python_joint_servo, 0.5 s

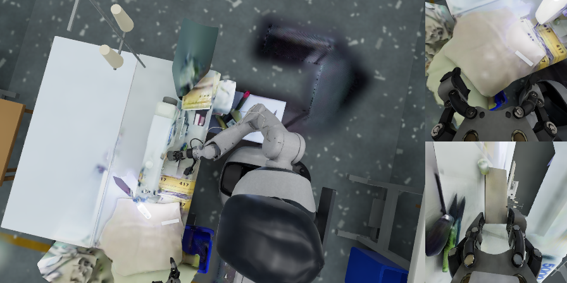R joints -69 -56 32 -92 -148 3 29, 475 -84 62, 91 33 -26, 21 18 96, 48. L joints 103 -69 -137 -112 33 -48 -67, 347 455 196, 74 -29 -60, -36 -93 1, 121. Camera 245 -157 1221, 1 -6 -100, -97 -24 0
right.servo_j([-1.200, -0.979, 0.561, -1.599, -2.585, 0.044, 0.511])
right.gripper.move(0.048)
left.servo_j([1.794, -1.200, -2.386, -1.960, 0.575, -0.846, -1.167])
left.gripper.move(0.121)

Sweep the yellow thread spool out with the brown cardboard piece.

right.servo_j([-1.281, -0.995, 0.503, -1.689, -2.658, 0.038, 0.620])
right.gripper.move(0.003)
